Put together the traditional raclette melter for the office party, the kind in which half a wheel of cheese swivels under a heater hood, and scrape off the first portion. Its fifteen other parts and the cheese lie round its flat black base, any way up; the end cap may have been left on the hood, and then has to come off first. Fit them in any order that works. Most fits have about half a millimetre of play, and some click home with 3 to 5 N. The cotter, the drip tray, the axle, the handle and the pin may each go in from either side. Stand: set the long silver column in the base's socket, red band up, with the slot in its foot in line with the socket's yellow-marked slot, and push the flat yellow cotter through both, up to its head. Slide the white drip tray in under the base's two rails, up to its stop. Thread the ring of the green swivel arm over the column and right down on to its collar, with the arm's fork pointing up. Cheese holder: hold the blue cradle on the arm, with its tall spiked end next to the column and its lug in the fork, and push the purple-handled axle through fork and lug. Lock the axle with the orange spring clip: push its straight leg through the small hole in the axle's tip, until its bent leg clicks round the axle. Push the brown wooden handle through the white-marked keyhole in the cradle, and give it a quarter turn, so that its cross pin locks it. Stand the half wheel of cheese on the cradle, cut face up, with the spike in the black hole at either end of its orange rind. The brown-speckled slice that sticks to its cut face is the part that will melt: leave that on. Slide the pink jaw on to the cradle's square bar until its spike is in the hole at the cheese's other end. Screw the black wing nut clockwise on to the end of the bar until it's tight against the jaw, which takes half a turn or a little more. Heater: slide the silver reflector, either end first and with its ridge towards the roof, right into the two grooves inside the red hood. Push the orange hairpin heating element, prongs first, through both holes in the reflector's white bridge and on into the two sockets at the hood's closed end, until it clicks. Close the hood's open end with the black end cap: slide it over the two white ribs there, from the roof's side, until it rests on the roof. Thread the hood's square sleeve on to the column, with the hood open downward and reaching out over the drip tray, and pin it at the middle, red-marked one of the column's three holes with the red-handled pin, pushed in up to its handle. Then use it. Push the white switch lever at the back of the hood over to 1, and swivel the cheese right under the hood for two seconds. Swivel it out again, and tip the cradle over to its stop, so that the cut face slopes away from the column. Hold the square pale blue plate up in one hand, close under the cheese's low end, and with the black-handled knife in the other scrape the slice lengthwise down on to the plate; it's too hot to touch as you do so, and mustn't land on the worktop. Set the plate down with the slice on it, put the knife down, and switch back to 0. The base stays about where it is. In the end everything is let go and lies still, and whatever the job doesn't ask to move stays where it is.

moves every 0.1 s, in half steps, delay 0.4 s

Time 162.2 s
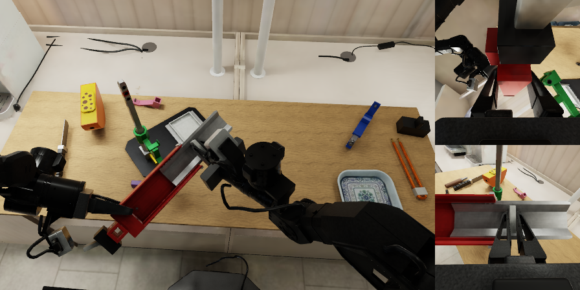C559 R489633335428521566565487575008 L459639301592539495467583544038

R489502491
R491502491
R491502491
R491502491
R491502491
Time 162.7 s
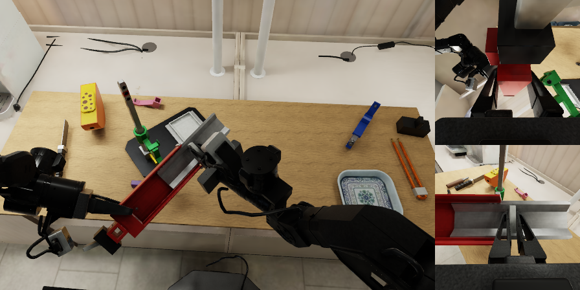C559 R488633333428521566565487575008 L459639301592539495467583544038

R491502491
R491502493
R491502493
R491502493
R489502491
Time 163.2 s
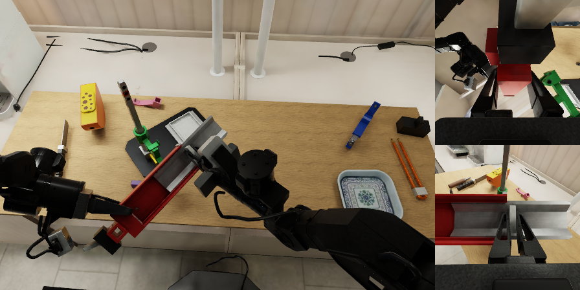C559 R486634332428521566565487575008 L459639301592539495467584544038

R491502491
R491502491
R491502493
R491502493
R491502493
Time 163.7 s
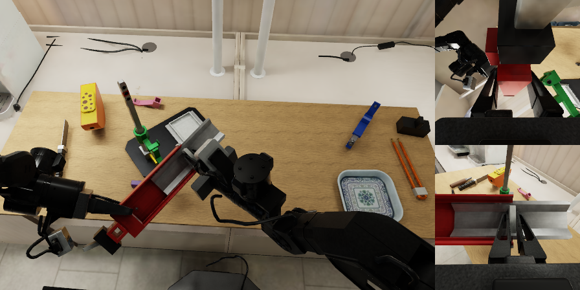C559 R485634330428521566565487575008 L459639301592539495467584544038

R491502491
R489502491
R489502491
R491502491
R491504491
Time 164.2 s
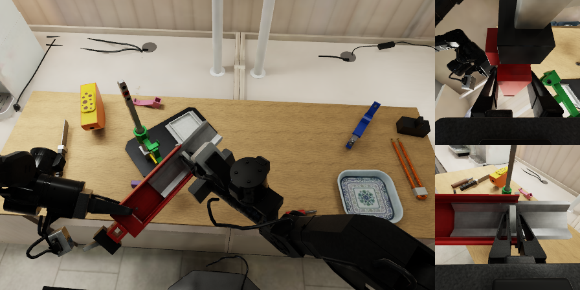C559 R484634329428521566565487575008 L459639301592539495467584544038

R491502493
R491502491
R491502491
R489502491
R491502491
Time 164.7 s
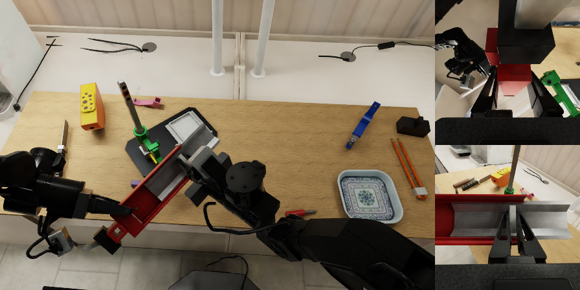C559 R482635327428521566565487575008 L459639301592539495467583544038

R491504491
R491502491
R491502491
R491504491
R489502491
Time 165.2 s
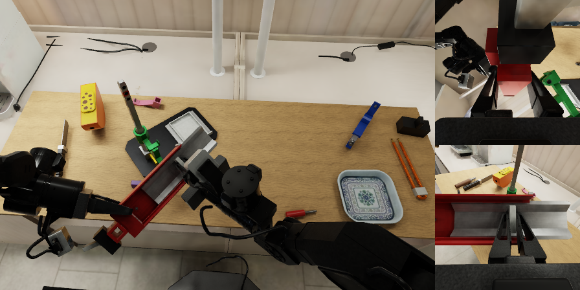C559 R481635325428521566565487575008 L459639301592539495467584544038

R489502491
R491504491
R491504493
R491504493
R489504491
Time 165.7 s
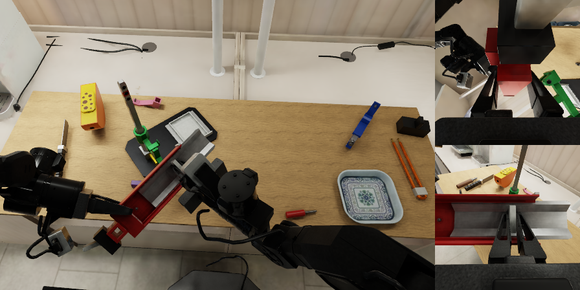C559 R479635324428521566565487575008 L459639301592539495467584544038

R489504491
R491504491
R491502491
R489500493
R489500491
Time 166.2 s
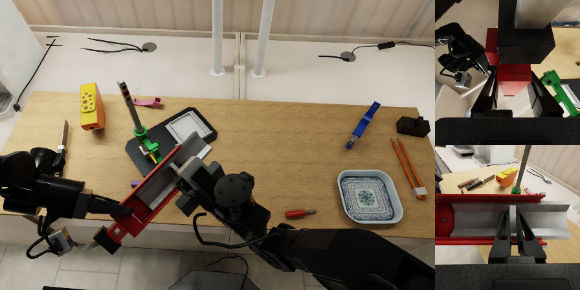C559 R478635322428521566565487575008 L458639301592539495467583544038

R489502491
R489502491
R489504491
R489504491
R489504493
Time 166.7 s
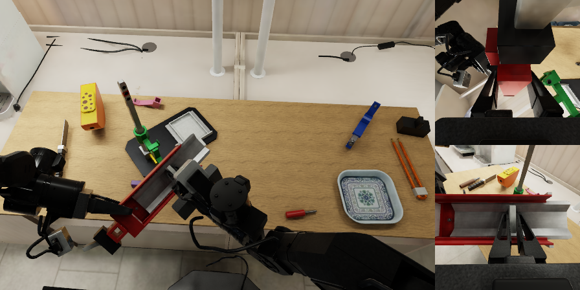C559 R477636321428521566565487575008 L459639301592539495467584544038

R489502493
R489504491
R489504491
R489504489
R489502491
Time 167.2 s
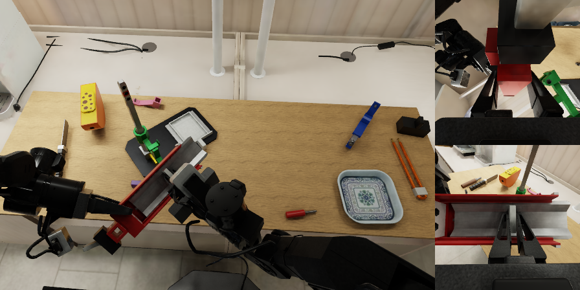C559 R475636319428521566565487575008 L458639301592539495467584544038

R489504491
R489504491
R489504489
R489504489
R489504491
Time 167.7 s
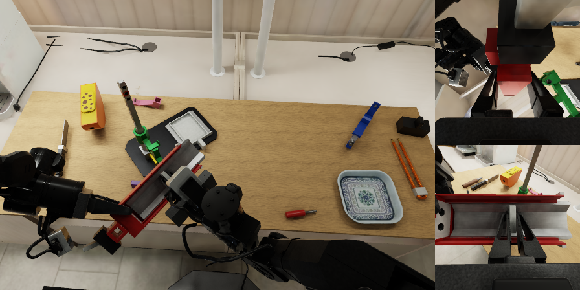C559 R474636318428521566565487575008 L458639301592539495467584544038

R489504493
R491504493
R491502493
R491502493
R491502493
